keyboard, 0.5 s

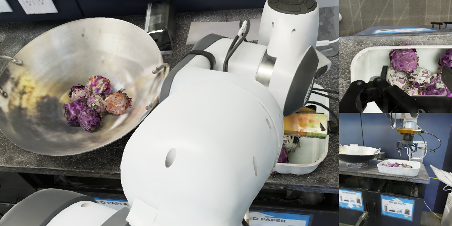R 71 725 467, -8 100 -1, -97 -7 22, 79. Camera 873, -17 78 61, 98 21 0

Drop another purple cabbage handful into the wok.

> r1 x1
